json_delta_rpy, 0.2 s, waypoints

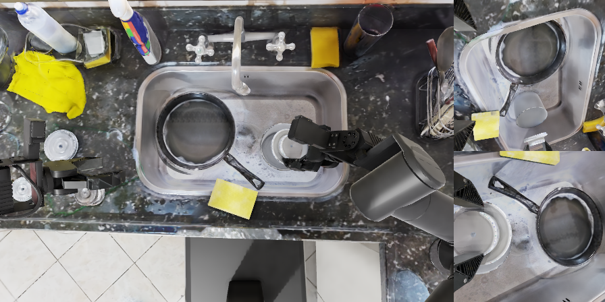R 405 -123 214, 12 44 -89, 95 -32 -3, 62. L 345 293 292, 21 -65 -73, -31 -75 58, 108. Camera 291 -3 1017, 13 6 -99, 0 -100 -6

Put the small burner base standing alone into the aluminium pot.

{"right": {"position": {"x": 6.3, "y": -4.6, "z": -13.8}, "rotation": {"roll": -7.5, "pitch": 1.4, "yaw": -1.4}, "grip": 0.20}, "left": {"position": {"x": -1.8, "y": 32.5, "z": -2.3}, "rotation": {"roll": 6.1, "pitch": -2.4, "yaw": -0.6}}}
